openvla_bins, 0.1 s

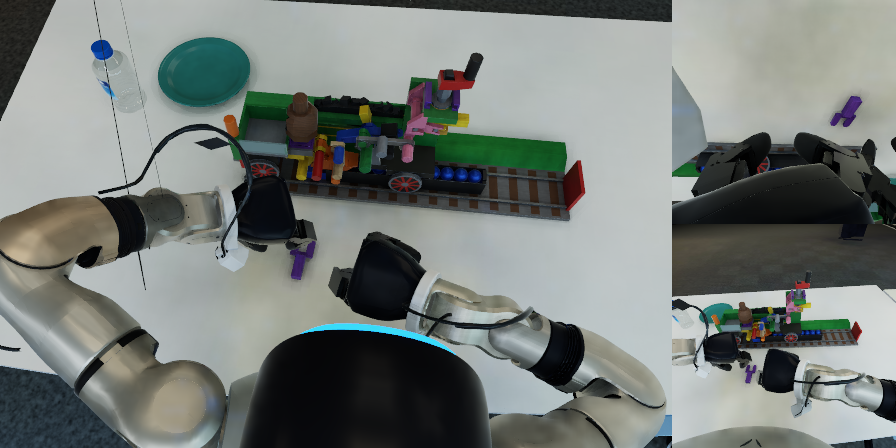R 50 67 634, 0 -6 100, -100 -4 0, 23, tips -15 64 132, -15 95 129, -51 38 63. L -84 26 687, 2 35 94, 100 -5 0, 25, tips 4 63 126, 5 95 132, 43 37 57. Camera 699, 0 -44 -90

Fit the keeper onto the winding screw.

121 131 133 128 129 128 85 128 127 128 128 128 128 128 128 128 124 123 124 123 128 119 89 128 128 128 128 128 128 128 128 128
